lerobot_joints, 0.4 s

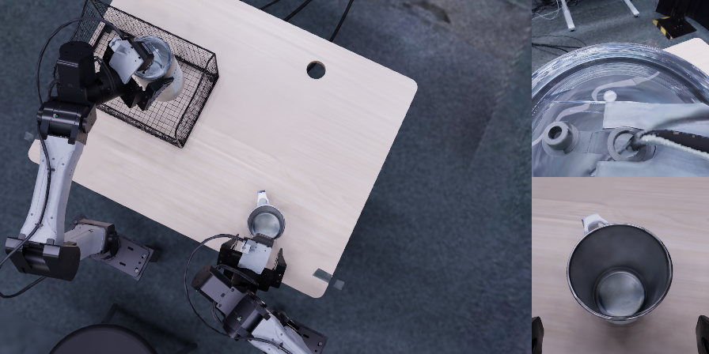R joints 76 47 30 -50 44 59, 154 -97 124, 74 10 -66, 14 -99 0, 97. L joints 16 77 79 -41 35 24, 380 241 320, 78 -37 -51, -42 -91 0, 87. Camera 108 -142 1496, 14 7 -99, 44 -90 0
{"right_j1.pos": 75.9, "right_j2.pos": 47.1, "right_j3.pos": 29.7, "right_j4.pos": -49.9, "right_j5.pos": 44.1, "right_j6.pos": 59.0, "right_grip.pos": 99, "left_j1.pos": 15.9, "left_j2.pos": 76.9, "left_j3.pos": 79.1, "left_j4.pos": -40.9, "left_j5.pos": 34.6, "left_j6.pos": 24.1, "left_grip.pos": 89}

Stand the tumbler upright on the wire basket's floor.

{"right_j1.pos": 75.9, "right_j2.pos": 47.1, "right_j3.pos": 29.7, "right_j4.pos": -49.9, "right_j5.pos": 44.1, "right_j6.pos": 59.0, "right_grip.pos": 100, "left_j1.pos": 18.4, "left_j2.pos": 76.4, "left_j3.pos": 65.4, "left_j4.pos": -30.1, "left_j5.pos": 32.6, "left_j6.pos": 22.2, "left_grip.pos": 64}
